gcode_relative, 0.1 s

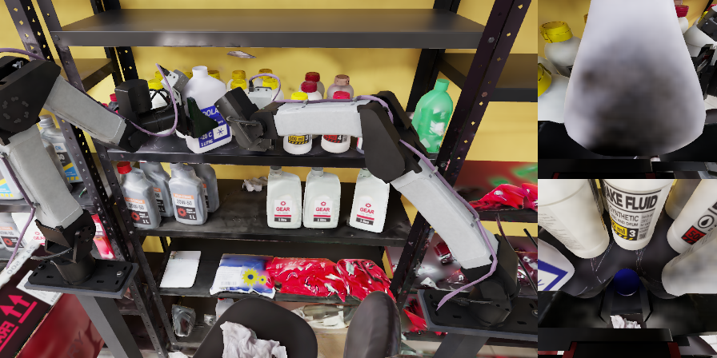R 393 68 18, 92 -2 -38, -3 -100 0, 41. L 395 214 78, 73 -68 -3, -68 -73 1, 59. Camera -381 -48 460, 80 10 -59, 12 -99 -1

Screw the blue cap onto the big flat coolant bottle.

T1 G91 G1 X-2.7 Y0.2 Z6.2 A0.0 B0.0 C0.0 S0.0
T2 G91 G1 X1.5 Y-0.5 Z7.4 A-0.6 B-2.2 C0.1 S18.4
